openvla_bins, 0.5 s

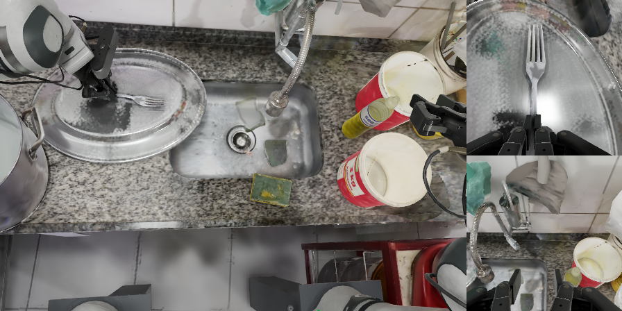R 320 -87 588, -14 -53 84, 99 0 17, 45. L -317 -163 934, 24 41 88, -11 91 -40, 8. Camera 1084, 16 -25 -96

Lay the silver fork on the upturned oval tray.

128 128 128 128 128 128 127 128 128 128 128 127 129 1
